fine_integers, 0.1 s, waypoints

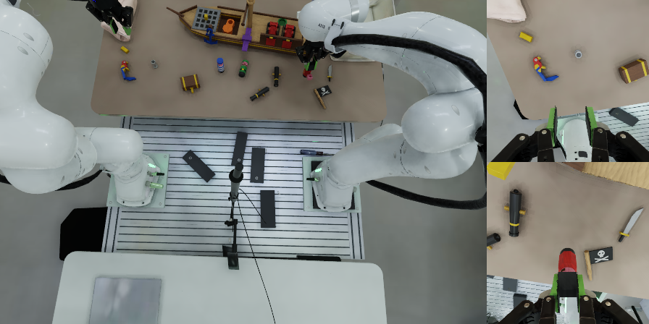R 357 -264 135, -15 -5 -99, 25 -97 1, 22. L 388 380 252, 0 0 -100, -17 -99 0, 38. Camera -240 -26 1003, 25 0 -97, 3 -100 1
35748,-26394,13476,30803,3936,-2494,2247,38760,38027,25220,31256,-2666,-31,3842

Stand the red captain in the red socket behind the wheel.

41104,-28991,16342,31323,466,-2632,0,38757,38004,25212,31263,-2692,-16,3771
